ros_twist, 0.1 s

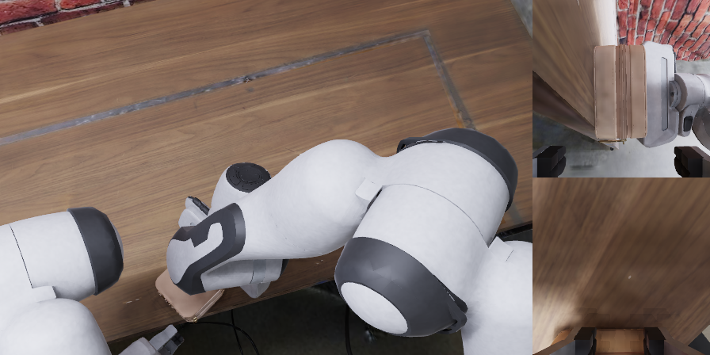R 370 56 26, -16 28 -95, -87 -49 0, 33. L 270 163 24, 48 -88 0, -2 -1 100, 78. Camera 56 56 1127, 38 -11 -92, -29 -96 0

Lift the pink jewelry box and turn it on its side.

right_twist: {linear: {x: -0.003, y: 0.002, z: -0.001}, angular: {x: 0.00, y: 0.00, z: 0.00}}
right_gripper: {position: 0.035}
left_twist: {linear: {x: -0.001, y: -0.003, z: 0.000}, angular: {x: 0.00, y: 0.00, z: 0.00}}
left_gripper: {position: 0.078}
